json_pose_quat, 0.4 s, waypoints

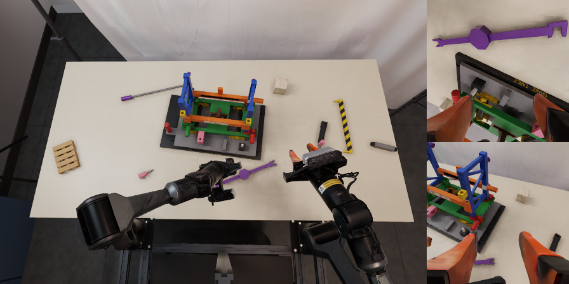R 218 -226 285, 81 24 -53, 29 -96 2, 50. L 219 -5 114, 44 -27 -85, -13 92 -36, 65. Camera 2 -3 980, 33 3 -94, 2 -100 -3
{"right": {"position": [0.218, -0.226, 0.285], "rotation": [0.063, -0.865, -0.133, -0.480], "gripper": 0.050}, "left": {"position": [0.219, -0.005, 0.114], "rotation": [0.214, -0.104, 0.957, -0.166], "gripper": 0.065}}

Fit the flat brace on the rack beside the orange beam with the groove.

{"right": {"position": [0.219, -0.229, 0.289], "rotation": [0.053, -0.856, -0.138, -0.495]}, "left": {"position": [0.196, -0.065, 0.062], "rotation": [0.252, 0.191, 0.947, -0.063], "gripper": 0.066}}
